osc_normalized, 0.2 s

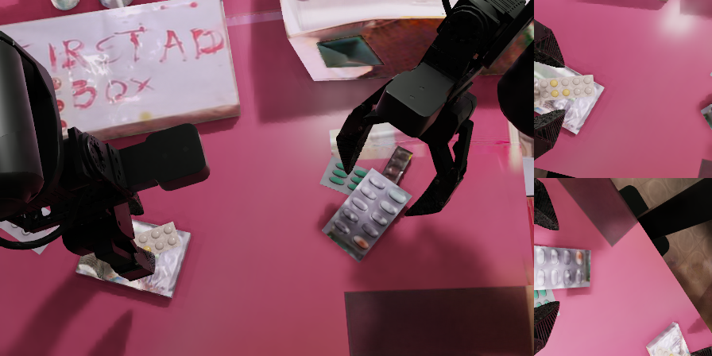R 403 -124 62, -46 29 -84, 61 79 -6, 80. L 349 145 63, 5 -16 -99, -95 -31 0, 50. Camera 156 -7 856, 32 1 -95, 3 -100 0

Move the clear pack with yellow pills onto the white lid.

[0.000, 0.000, 0.000, 0.000, 0.000, 0.000, -0.69, -0.005, 0.006, -0.011, -0.001, 0.005, 0.008, -0.04]
